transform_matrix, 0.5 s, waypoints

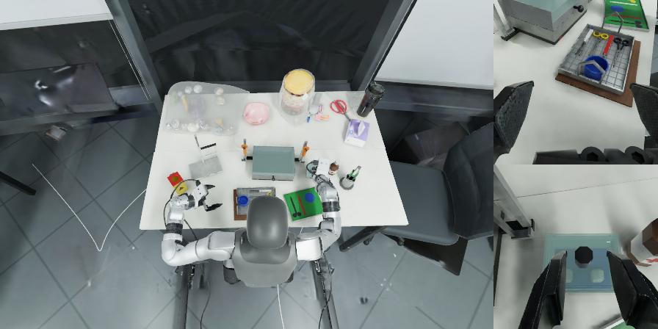R 410 -256 64, 79 -9 -60, -11 -99 0, 34. L 234 201 115, 41 -81 -42, -89 -46 0, 84. Camera -173 44 1160, 47 3 -88, 5 -100 -1
right matrix: 0.598 -0.115 0.794 0.410 -0.068 -0.993 -0.092 -0.256 0.799 0.001 -0.601 0.064; gripper: 0.034
left matrix: 0.192 -0.890 0.414 0.234 -0.371 -0.456 -0.809 0.201 0.909 0.002 -0.418 0.115; gripper: 0.084

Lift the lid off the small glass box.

right matrix: 0.595 -0.106 0.797 0.416 -0.063 -0.994 -0.085 -0.254 0.801 0.000 -0.599 0.056; gripper: 0.031
left matrix: 0.192 -0.890 0.413 0.234 -0.371 -0.455 -0.809 0.201 0.909 0.002 -0.418 0.115; gripper: 0.085
